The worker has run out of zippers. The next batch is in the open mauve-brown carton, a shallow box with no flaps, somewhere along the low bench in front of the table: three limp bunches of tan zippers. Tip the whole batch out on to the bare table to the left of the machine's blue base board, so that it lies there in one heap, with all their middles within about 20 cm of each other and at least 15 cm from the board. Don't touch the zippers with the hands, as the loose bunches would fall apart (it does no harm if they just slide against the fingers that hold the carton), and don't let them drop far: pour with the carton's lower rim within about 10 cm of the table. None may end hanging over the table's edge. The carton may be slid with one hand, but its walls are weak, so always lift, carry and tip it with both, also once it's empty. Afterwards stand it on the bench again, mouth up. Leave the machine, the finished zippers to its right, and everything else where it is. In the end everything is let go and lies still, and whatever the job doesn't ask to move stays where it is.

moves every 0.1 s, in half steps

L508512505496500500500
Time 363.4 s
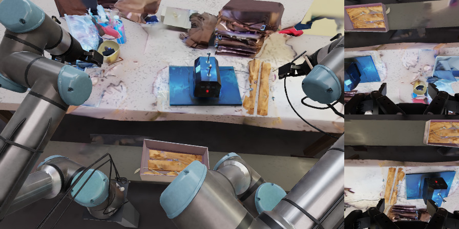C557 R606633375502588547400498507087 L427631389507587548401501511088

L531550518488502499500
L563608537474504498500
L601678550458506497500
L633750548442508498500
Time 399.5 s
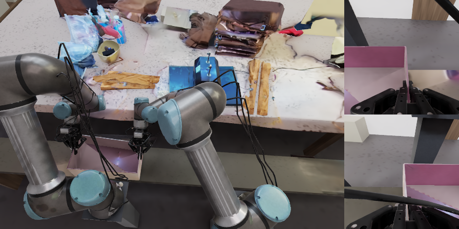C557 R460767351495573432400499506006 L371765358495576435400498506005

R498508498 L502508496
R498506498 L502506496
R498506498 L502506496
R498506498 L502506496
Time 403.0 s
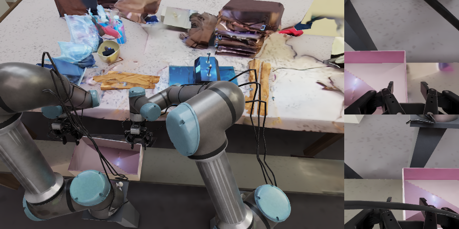C557 R460750358496588452400499506061 L372749365496589454400499506062

R504330554563502495500 L502336548559500494500
R504330554563500495500 L502334548559500494500
R502346548556500496500 L503350542552500496500
R503362544550500496500 L503366538546500497500
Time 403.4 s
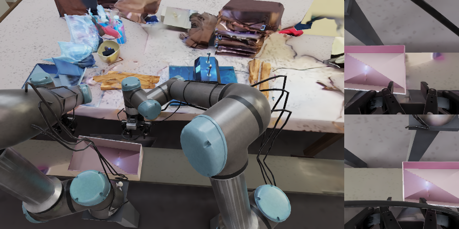C557 R461727365499598479400500507061 L372727372499598480400500506062

R502402530536500499500 L502404526532500498500
R501436518522500500500 L501438516522500500500
R499464510512500499500 L499466508512500499500
R500482504 L500484502506500498500
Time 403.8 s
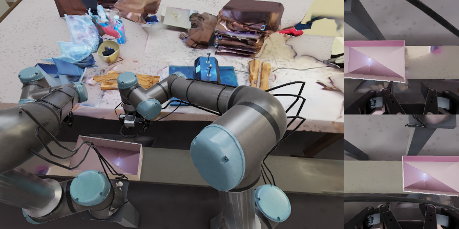C557 R461718368499600490400500507061 L372718374499600490400500506062

R498492502 L500494500
R498496500
hold
hold
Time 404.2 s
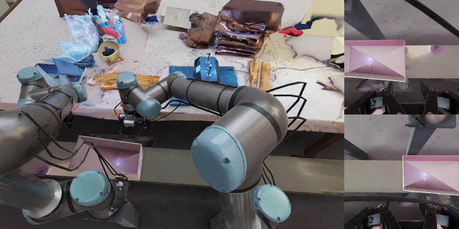C557 R461717368500600491400500507061 L372717375500600491400500506062

hold
hold
hold
hold
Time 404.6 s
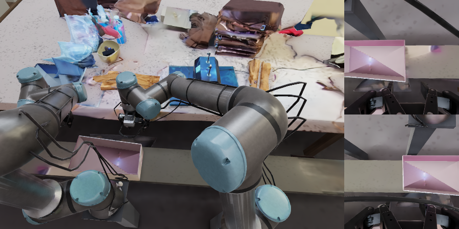C557 R461717368500600491400500507061 L372717374500600491400500506062

hold
hold
hold
hold
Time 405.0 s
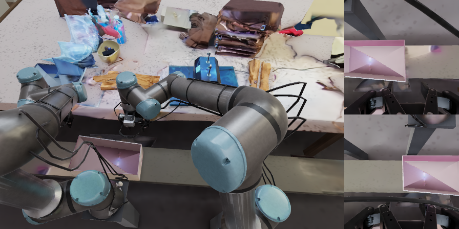C557 R461717368500600491400500507061 L372717374500600491400500506062

hold
hold
hold
hold
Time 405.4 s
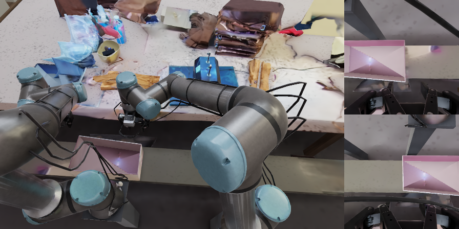C557 R461717368500600491400500507061 L372717374500600491400500506062

done
